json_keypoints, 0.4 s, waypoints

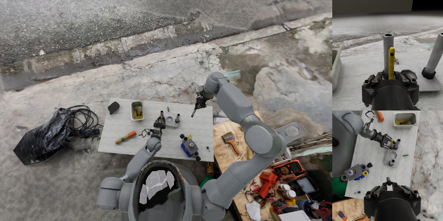R 521 -174 557, -3 15 -99, 98 18 0, 15. L 546 50 261, 86 -10 -50, -11 -99 0, 34. Camera 61 -6 1553, 39 2 -92, 8 -100 1
{"right": {"points": [523.9, -192.2, 675.2, 503.6, -176.9, 556.6, 537.7, -170.6, 556.7]}, "left": {"points": [442.7, 62.0, 320.7, 543.0, 23.6, 260.6, 549.1, 77.3, 260.9]}}

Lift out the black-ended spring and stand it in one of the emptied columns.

{"right": {"points": [523.9, -192.1, 675.2, 510.8, -175.6, 556.6, 530.5, -172.0, 556.6]}, "left": {"points": [442.1, 57.4, 311.7, 544.3, 34.3, 252.3, 546.8, 54.2, 252.2]}}
